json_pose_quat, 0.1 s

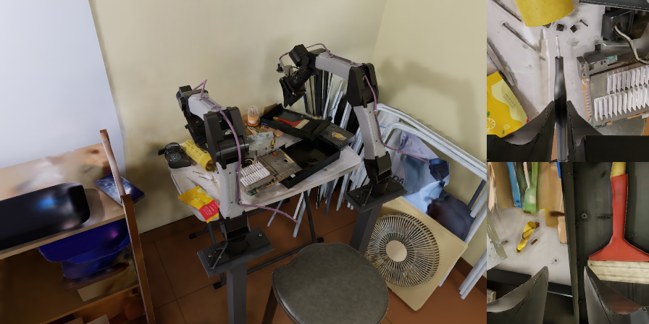R 483 -193 155, 43 32 -84, 27 -94 -22, 32. L 333 234 152, 30 -30 -91, -7 -95 29, 10. Camera -639 590 930, 69 -35 -63, -45 -89 0
{"right": {"position": [0.483, -0.193, 0.155], "rotation": [0.142, -0.955, -0.105, -0.240], "gripper": 0.032}, "left": {"position": [0.333, 0.234, 0.152], "rotation": [0.150, 0.976, -0.014, 0.156], "gripper": 0.010}}

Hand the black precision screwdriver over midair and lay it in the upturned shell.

{"right": {"position": [0.453, -0.151, 0.189], "rotation": [0.216, -0.940, -0.073, -0.253]}, "left": {"position": [0.345, 0.182, 0.179], "rotation": [0.237, 0.955, 0.009, 0.175], "gripper": 0.000}}
